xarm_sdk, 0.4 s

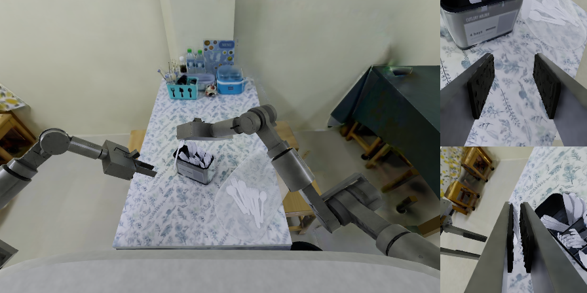R 594 135 306, 43 66 -62, 43 -75 -50, 5. L 513 264 203, 15 -66 -73, -82 -50 29, 35. Base. Head 0 49. Camera 61 2 868, 66 0 -76, 0 -100 0
right.set_servo_cartesian([593.6, 135.3, 306.2, -140.9, -37.2, 3.9])
right.set_gripper_position(47)
left.set_servo_cartesian([513.4, 264.5, 203.2, 158.5, -37.9, -44.8])
left.set_gripper_position(313)
base.move(0.0, 0.0, 0.0)
head.move(0.0, 48.7)

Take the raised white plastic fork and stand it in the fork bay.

right.set_servo_cartesian([620.1, 122.2, 346.6, -166.3, -51.8, 30.6])
right.set_gripper_position(17)
left.set_servo_cartesian([512.6, 282.6, 194.4, 158.4, -37.7, -44.3])
left.set_gripper_position(320)
base.move(0.0, 0.0, 0.2)
head.move(0.0, 48.6)
